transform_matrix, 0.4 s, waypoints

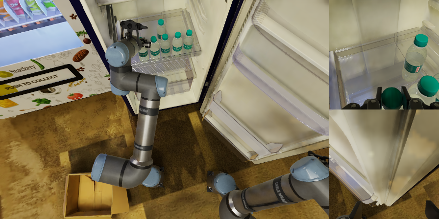R 142 -443 726, 49 -1 -87, -1 -100 0, 87. L 618 279 687, 72 -7 -69, -10 -99 -1, 30. Camera 31 78 1490, 30 7 -95, 9 -100 -5
right matrix: 0.871 -0.014 0.491 0.142 -0.012 -1.000 -0.008 -0.443 0.491 0.002 -0.871 0.726; gripper: 0.087
left matrix: 0.684 -0.104 0.722 0.618 -0.081 -0.994 -0.067 0.279 0.725 -0.012 -0.688 0.687; gripper: 0.030

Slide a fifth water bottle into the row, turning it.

right gripper: 0.088
left matrix: 0.680 -0.142 0.719 0.616 -0.107 -0.990 -0.095 0.277 0.725 -0.012 -0.688 0.683; gripper: 0.043
